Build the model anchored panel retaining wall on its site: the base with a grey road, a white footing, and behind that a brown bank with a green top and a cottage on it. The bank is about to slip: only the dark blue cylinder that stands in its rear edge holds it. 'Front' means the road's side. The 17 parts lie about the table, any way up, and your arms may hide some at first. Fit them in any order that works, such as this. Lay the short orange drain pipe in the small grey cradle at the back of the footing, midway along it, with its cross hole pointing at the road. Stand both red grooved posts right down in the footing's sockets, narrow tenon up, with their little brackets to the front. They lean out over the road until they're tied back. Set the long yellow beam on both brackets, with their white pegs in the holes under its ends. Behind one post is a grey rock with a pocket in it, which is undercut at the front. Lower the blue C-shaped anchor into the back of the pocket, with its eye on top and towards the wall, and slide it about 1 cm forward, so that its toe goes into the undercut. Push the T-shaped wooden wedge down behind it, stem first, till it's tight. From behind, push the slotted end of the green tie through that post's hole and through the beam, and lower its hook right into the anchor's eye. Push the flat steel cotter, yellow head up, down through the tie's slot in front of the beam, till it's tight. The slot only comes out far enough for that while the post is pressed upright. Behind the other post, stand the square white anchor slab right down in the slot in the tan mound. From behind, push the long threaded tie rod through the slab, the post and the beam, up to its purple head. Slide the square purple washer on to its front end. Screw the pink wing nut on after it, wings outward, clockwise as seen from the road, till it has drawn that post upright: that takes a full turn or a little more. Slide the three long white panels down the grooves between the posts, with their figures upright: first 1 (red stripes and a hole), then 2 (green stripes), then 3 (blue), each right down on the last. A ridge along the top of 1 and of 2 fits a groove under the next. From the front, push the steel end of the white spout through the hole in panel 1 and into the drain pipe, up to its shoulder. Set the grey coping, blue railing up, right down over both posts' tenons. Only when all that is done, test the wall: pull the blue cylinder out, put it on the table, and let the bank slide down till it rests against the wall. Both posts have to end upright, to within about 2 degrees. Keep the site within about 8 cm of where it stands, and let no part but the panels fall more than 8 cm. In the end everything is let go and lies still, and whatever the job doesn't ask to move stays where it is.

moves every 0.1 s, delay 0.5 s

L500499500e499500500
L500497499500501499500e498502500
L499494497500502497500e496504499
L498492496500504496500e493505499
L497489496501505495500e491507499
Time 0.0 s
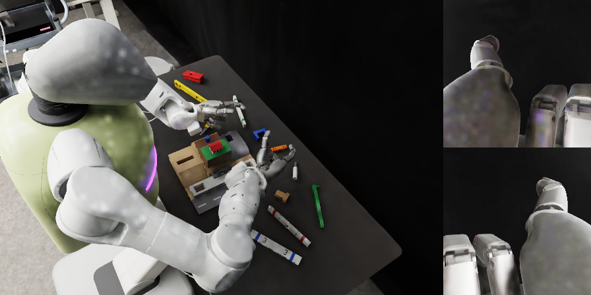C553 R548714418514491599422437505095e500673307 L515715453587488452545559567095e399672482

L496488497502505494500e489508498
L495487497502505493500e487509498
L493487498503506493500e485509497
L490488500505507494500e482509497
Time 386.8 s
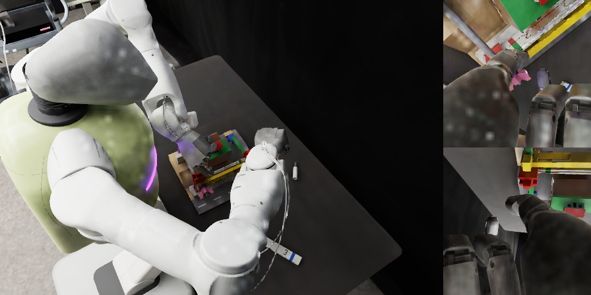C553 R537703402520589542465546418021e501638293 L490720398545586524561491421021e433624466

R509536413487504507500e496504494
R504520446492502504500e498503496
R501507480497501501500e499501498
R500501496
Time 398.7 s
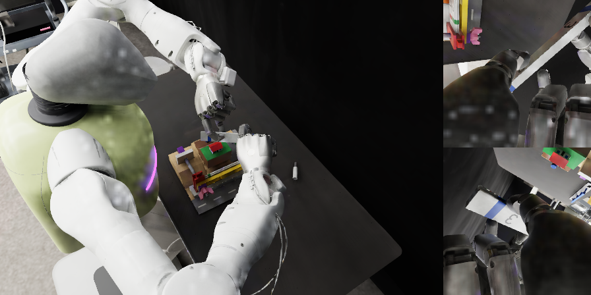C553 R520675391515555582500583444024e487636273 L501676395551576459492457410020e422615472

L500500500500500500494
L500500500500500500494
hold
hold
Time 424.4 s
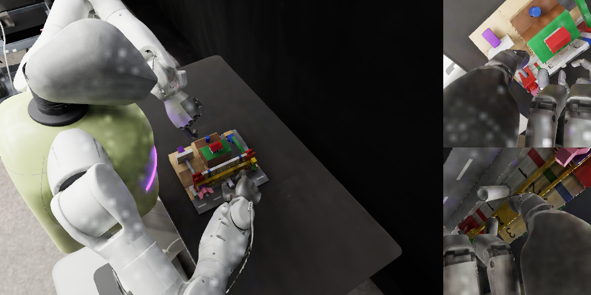C553 R510737394468569565412504453026e483676280 L477699421534589531560505420021e403613481

L477527533483474498500e445535501
L471529534484473499500e442532494
L464531534486472499500e440527487
L458531533488471499500e440521480
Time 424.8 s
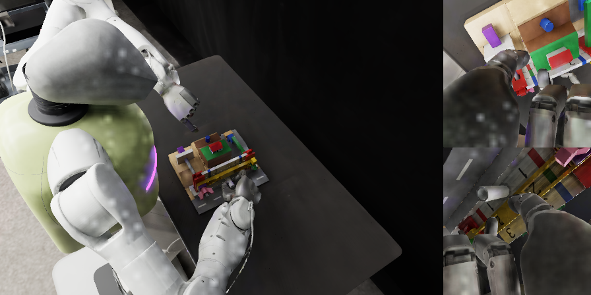C553 R510737394468569565412504453026e483676280 L475706431532593517577485439021e388627488

L454530531489471500500e443515474
L448529530491471502500e446508469
L447525526493472502500e451504466
L446522522494473502500e456499464
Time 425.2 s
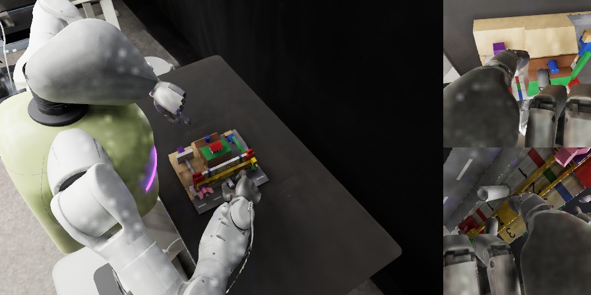C553 R510737394468569565412504453026e483676280 L464717445531595506593471477021e365640487

L447519519496475503500e463495464
L450515515497478503500e469493467
L456511511498481502500e476492470
L464508508499485502500e482492475
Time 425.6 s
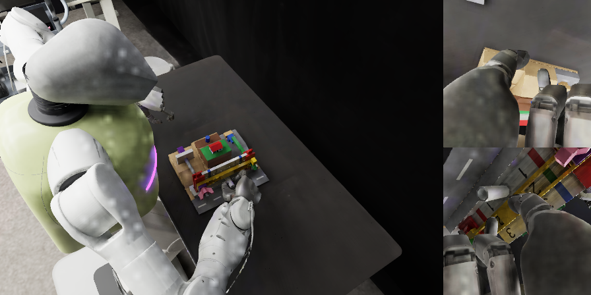C553 R510737394468569565412504453026e483676280 L444730458528596504593472522021e341646477

L473505505500489502500e488494482
L484503503500494501500e494496490
L495501501e498498496
hold
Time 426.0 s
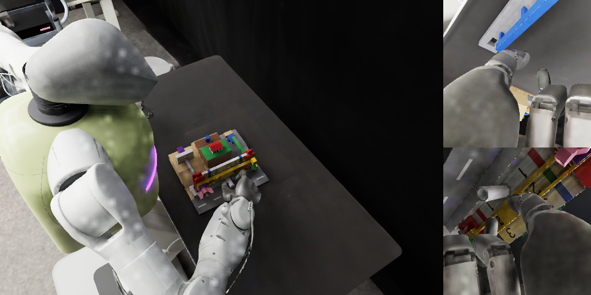C553 R510737394468569565412504453026e483676280 L423737466522597507581477555021e326644463

hold
hold
hold
L500504501500500501505
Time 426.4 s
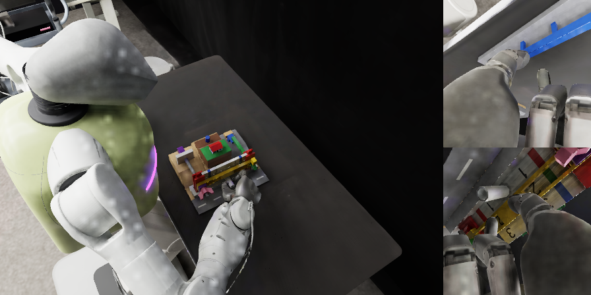C553 R510737394468569565412504453026e483676280 L413739468519598510573479565021e322642456

L500508501500500501505
L501509502e514497521
L501508502e516495523
L500508500
L501506501500499500493
L501505502500499500493
L501505501
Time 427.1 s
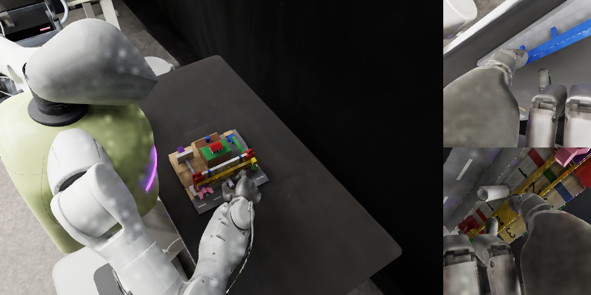C553 R510737394468569565412504453026e483676280 L413741468518598510573480565024e323643458

L501504501
L501503501
L500504501
L500504501
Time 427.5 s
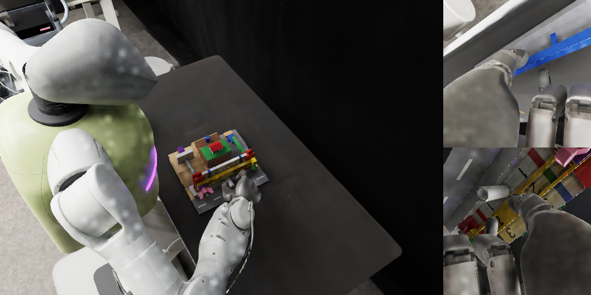C553 R510737394468569565412504453026e483676280 L413744469518598510573480565022e327642464

L501503501
hold
hold
L500499501500500500481
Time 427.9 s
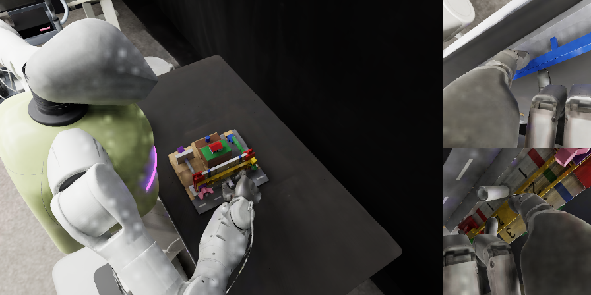C553 R510737394468569565412504453026e483676280 L413746469518598510573480565020e329643466

L500499501500500500481
L500500500500500500494
L500501500500500500495
L500500500500500500495
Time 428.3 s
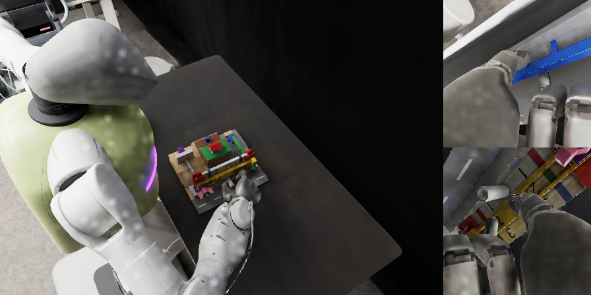C553 R510737394468569565412504453026e483676280 L414747469518598510573480565020e330644467

L499499500
L499498500
L500494500
L500490499
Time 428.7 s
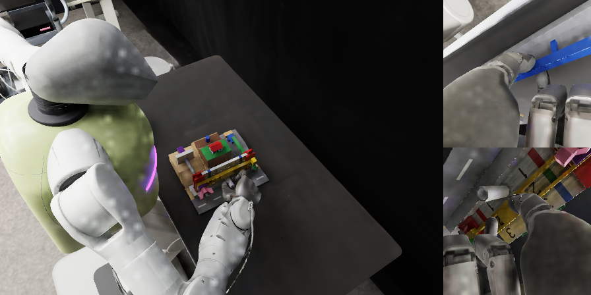C553 R510737394468569565412504453026e483676280 L414747469518598510573480565008e330644467

L500494499
hold
hold
hold
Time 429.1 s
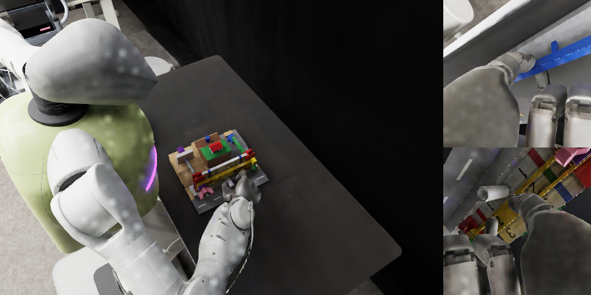C553 R510737394468569565412504453026e483676280 L414746470518598510573480565008e329643466

hold
L509497501501502499495e503502503
L533489502502509496495e512506513
L562476501503517492495e524509525
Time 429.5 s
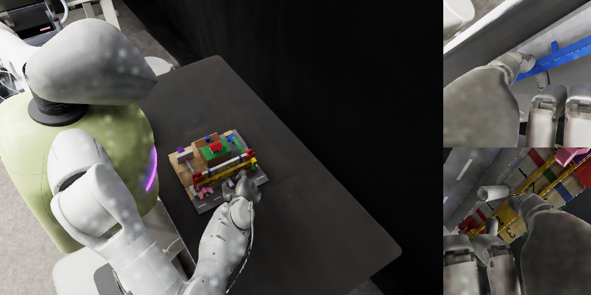C553 R510737394468569565412504453026e483676280 L414744469518598510573480566008e328643465

L583463496505523489495e536509534
L593450488508527488495e546505537
L592441480510528489495e552498535
L582437473510528490495e553491529
L565443469510525492495e547487521
L547452473509519494495e538485514
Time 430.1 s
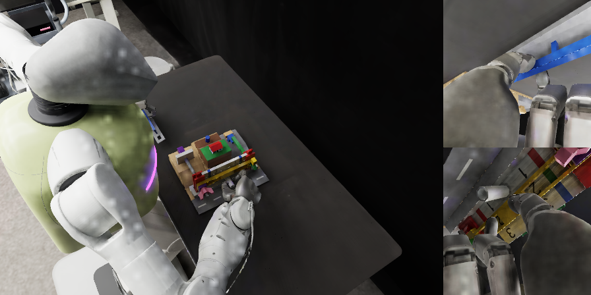C553 R510737394468569565412504453026e483676280 L433737469528596509581472551008e335645472

L526470482506511496495e523489507
L509489493502504499495e509496502
L502498499
hold
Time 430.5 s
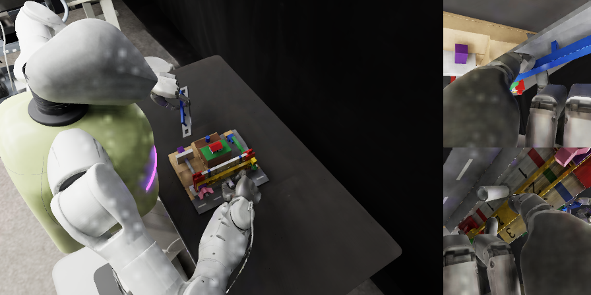C553 R510737394468569565412504453026e483676280 L469712460545589507588454511008e355644485

hold
hold
L501501498501502500495e503499501
L506503495501505502495e512496503
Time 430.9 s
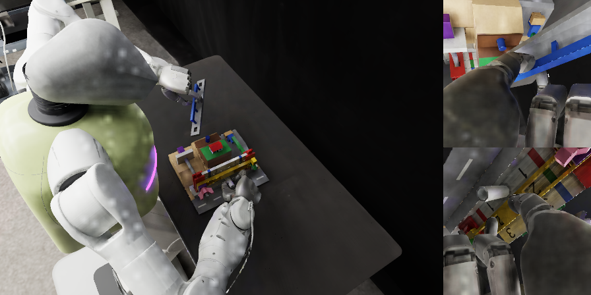C553 R510737394468569565412504453026e483676280 L478702454550586506587450495008e364640488

L512504490502510505495e524492505
L517505484503515508495e536488506
L521505478504519510495e546485504
L523502472504521510495e553483500
L524499467504523511495e557482495
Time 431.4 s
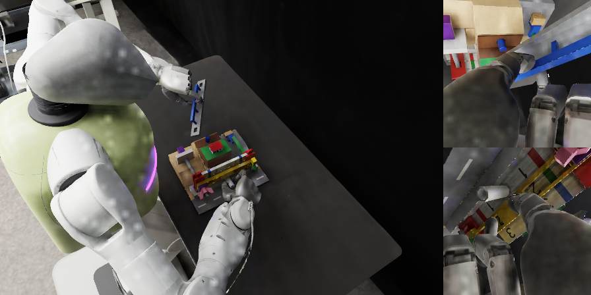C553 R510737394468569565412504453026e483676280 L479702453549587506587451493008e366639488

L524496462504524511495e560482489
L522493457503523510495e559483484
L518490453503523510495e556484479
L514488453503522509495e551486475
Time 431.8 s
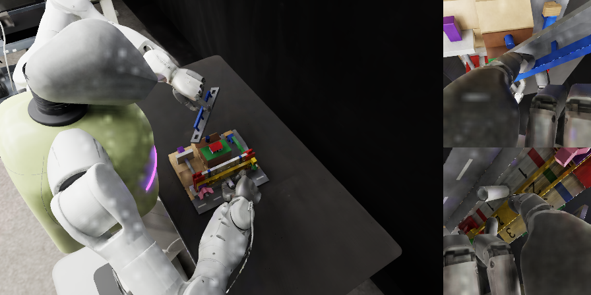C553 R510737394468569565412504453026e483676280 L486705446539592500588463470008e382634490

L510488455502519508495e543488474
L506490461501516507495e535491476
L503492470501512505495e525494481
L501495482501507503495e514496488
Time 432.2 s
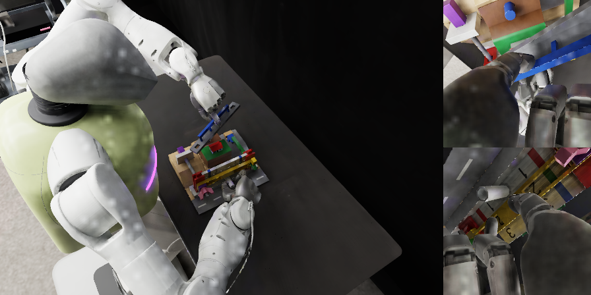C553 R510737394468569565412504453026e483676280 L496703429522597494577479440008e406627485

L500498493e505498495
hold
hold
hold
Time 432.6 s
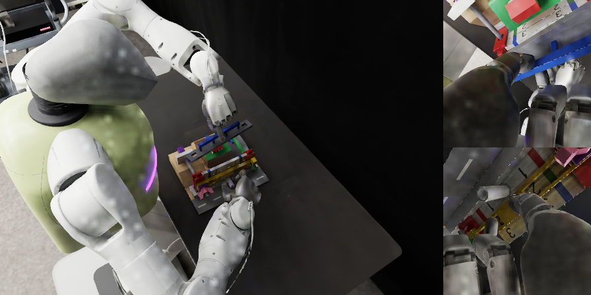C553 R510737394468569565412504453026e483676280 L499698412509599492561488421008e423623475

hold
L504510499500501501495e507507497
L510533495502503504495e522521489
L512551489503504506495e531533481
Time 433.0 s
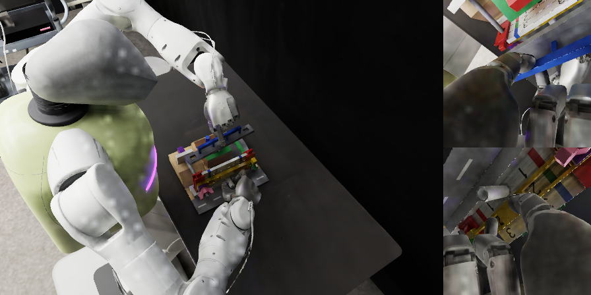C553 R510737394468569565412504453026e483676280 L499697408507599492557490419008e427623472

L507543487502504505495e525528483
L502519492501502503495e511513491
L501504498
hold
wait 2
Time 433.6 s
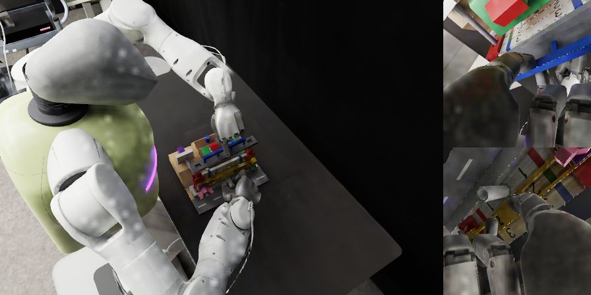C553 R510737394468569565412504453026e483676280 L503711406501600495555496416008e434630468

L499502500
L499503500499501499495
L499504500
L499503500e502494496
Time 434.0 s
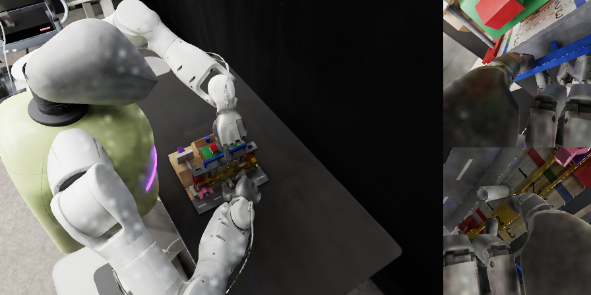C553 R510737394468569565412504453026e483676280 L504714405499600496554497416008e436633466

L500502500e503492495
L501502500
L500504500
L500504500
L501503500
L501503500e504494494
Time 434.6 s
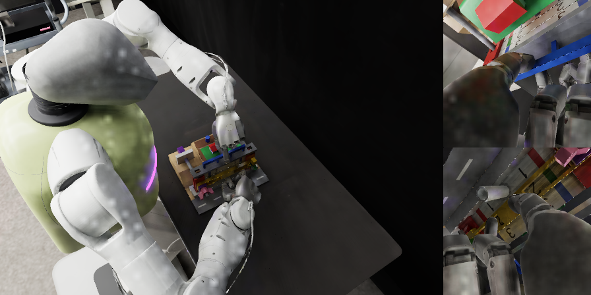C553 R510737394468569565412504453026e483676280 L503716405499600495553496415008e436632466

L500504499e504493493
L500503500
L501503500
L501503500
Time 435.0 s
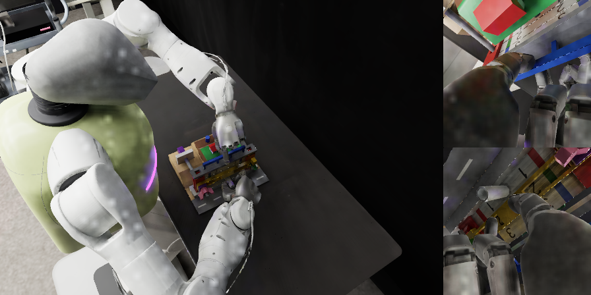C553 R510737394468569565412504453026e483676280 L503717405499600495553496415008e437632465

L500502500
L500502500e503495495
L500502500e503494494
L501502500
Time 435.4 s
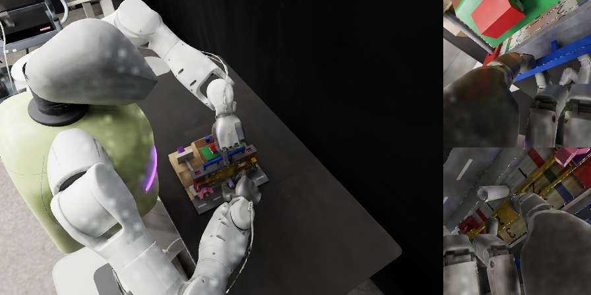C553 R510737394468569565412504453026e483676280 L503718405500600495553496415008e438630463

L501502500
L500502500
hold
L500500500
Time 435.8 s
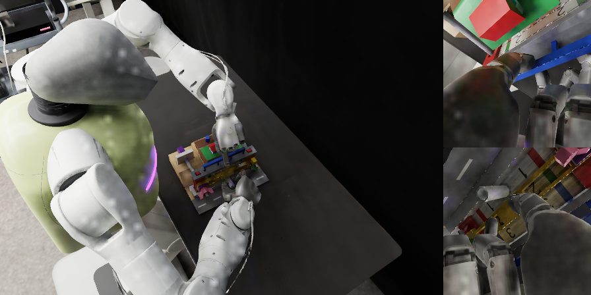C553 R510737394468569565412504453026e483676280 L503720405500600495553496415008e439630462

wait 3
R503498497500500497500e500498498
R510493490500500489500e498492492
R518485482501499479500e497484486
R520478477502497472500e496478482
R516471477502494468500e494474481
R510468479502492469500e494473482
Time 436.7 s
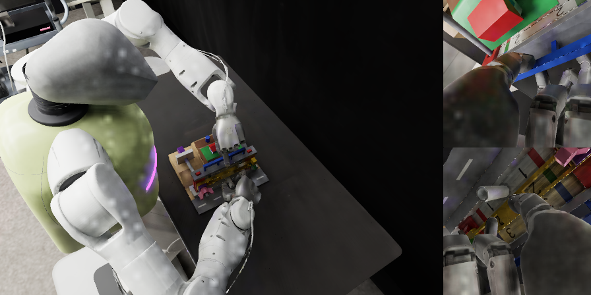C553 R510737394469569565412505453026e483675280 L503720405500600495553496415008e439630462

R503469482502491472500e494474485
R498475486502491478500e495478488
R497485492501494487500e497487493
R498494497500497495500e498495497
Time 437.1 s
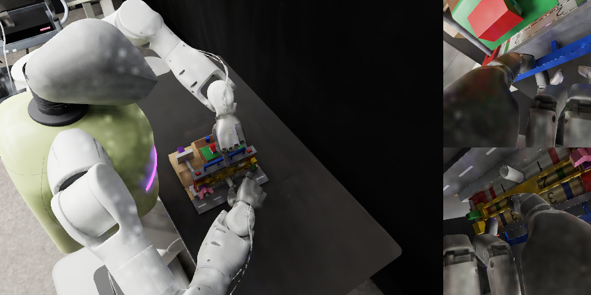C553 R517730386491575566421535450026e481669274 L503720405500600495553496416008e439630462

hold
hold
hold
hold
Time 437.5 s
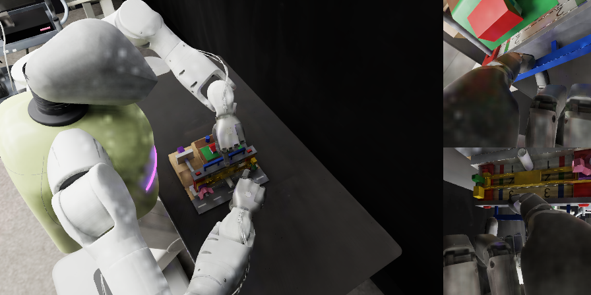C553 R518718380511572568445561443026e479659269 L503720405500600495553496416008e439630462

L500500500500500500514
L500500500500500500508
L500500500500500500505
hold
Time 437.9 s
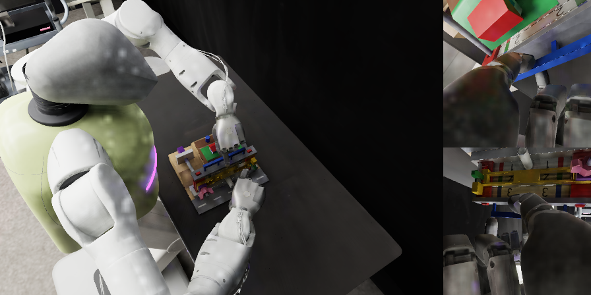C553 R517717380511572568448563442026e479658268 L503720405500600495553496416008e439630462

hold
hold
L501499501500500500510
L502498502500500500510
L501490502500500500505
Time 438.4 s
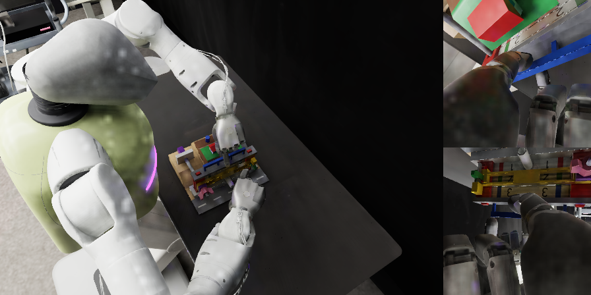C553 R517717380511572568448563442026e479658268 L503720405500600495553496416012e439629462

L500482501
L500479501
L500479501
L500476501497493502512e492483502
L500474500495486503512e488482507
L500474501495483503507
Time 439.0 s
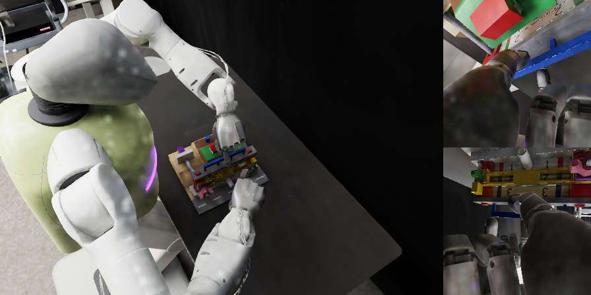C553 R517717380511572568448563442026e479658268 L503717405500600495553496416020e438628462

L500473501495483503500
L501473501495483503500
L501473501494483503500
L500473501494483503500
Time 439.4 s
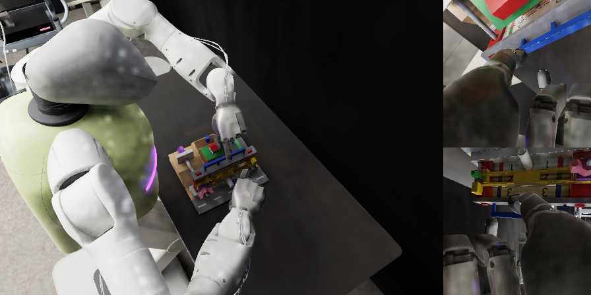C553 R517717380511572568448563442026e479658268 L503707405498600492560495420028e435622464

L500473501495483503500
L500484501497490501500
L500495501
hold
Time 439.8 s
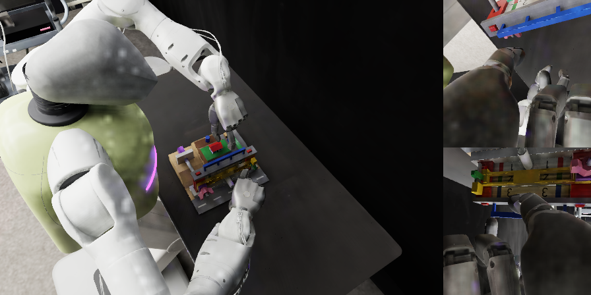C553 R517717380511572568448563442026e479658268 L504696406497599483578492438031e429617468

hold
hold
L500506506498496500500e497505505
L497522523494486502500e486519519
